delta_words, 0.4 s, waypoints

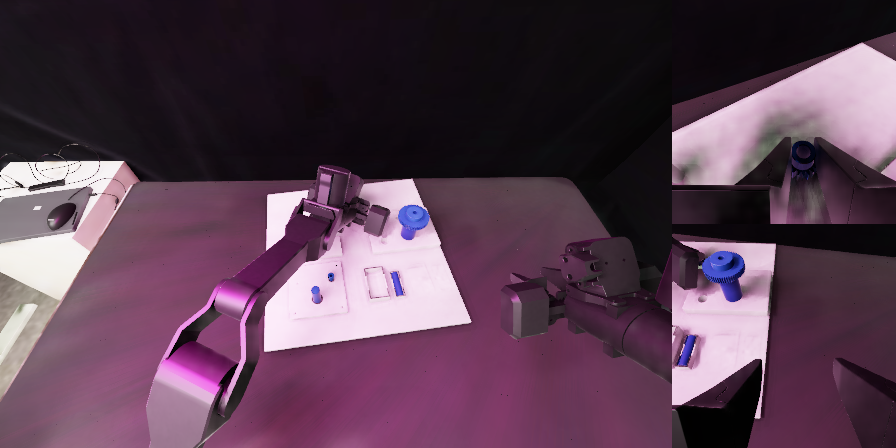R 276 385 189, -13 64 76, 99 -1 17, 44. L 38 519 456, 40 53 75, 88 0 -48, 12. Camera 548, -2 80 60, 100 3 0

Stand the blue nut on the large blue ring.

R open 1 L right 2 up 49 near 7 tipaway 0 close 8
